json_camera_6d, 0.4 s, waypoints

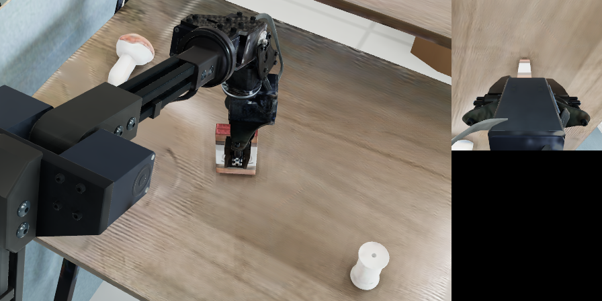R 14 -9 676, 0 60 80, -7 80 -60, 39. Camera 595, 0 -59 -80
{"arm": {"position": [0.014, -0.009, 0.676], "rotation": [0.997, 0.060, -0.039, -0.071, 0.796, -0.601], "gripper": 0.039}}

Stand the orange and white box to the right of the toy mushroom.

{"arm": {"position": [0.013, -0.043, 0.631], "rotation": [0.997, 0.059, -0.044, -0.074, 0.803, -0.591], "gripper": 0.050}}
